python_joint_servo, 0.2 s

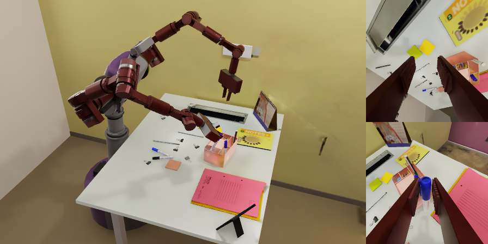R joints 60 82 -54 -86 149 7 -6, 616 -82 231, 48 54 -69, 66 -74 -12, 18. L joints 118 -85 -97 -59 7 -72 125, 559 285 257, -12 -4 -99, 79 -60 -8, 33. Camera 918 -1470 1279, -29 77 -56, 94 35 0
right.servo_j([1.045, 1.431, -0.937, -1.492, 2.604, 0.116, -0.110])
right.gripper.move(0.018)
left.servo_j([2.052, -1.477, -1.691, -1.037, 0.126, -1.255, 2.174])
left.gripper.move(0.033)

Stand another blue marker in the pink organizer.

right.servo_j([1.010, 1.390, -0.926, -1.524, 2.570, 0.004, -0.128])
right.gripper.move(0.011)
